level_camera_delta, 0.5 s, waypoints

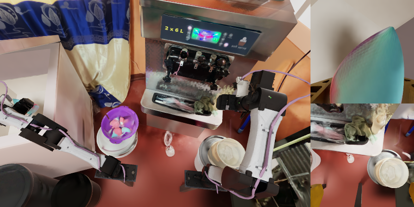R 351 576 359, 6 87 48, 99 -1 -10, 94. L -691 752 435, -22 67 71, 70 -40 59, 64. Camera 890, 2 85 53, 100 -2 0

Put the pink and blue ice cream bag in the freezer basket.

L476564542500498502459
